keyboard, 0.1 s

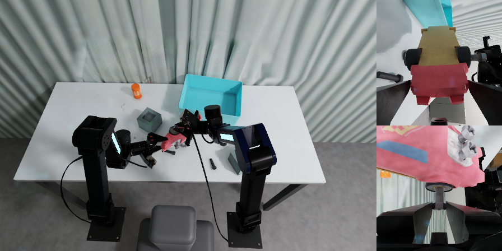R -31 812 513, -89 38 24, -27 -2 -96, 21. L -94 883 473, 91 24 34, 27 -96 -5, 91. Camera 1003, 2 84 54, 100 -2 0

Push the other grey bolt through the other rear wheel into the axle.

R> z18 L> x39
